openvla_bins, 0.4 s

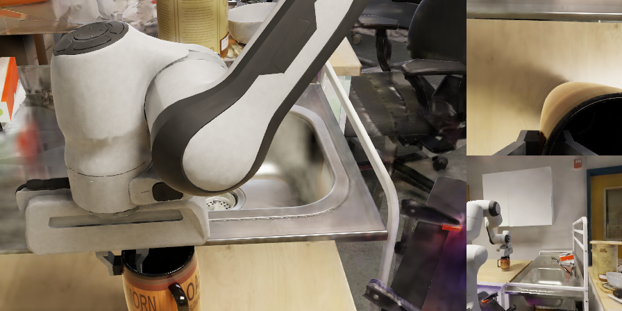R -127 128 683, 1 84 54, 100 -6 7, 9. Camera 751, 0 -84 -54

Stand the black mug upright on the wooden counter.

128 143 137 127 128 129 0
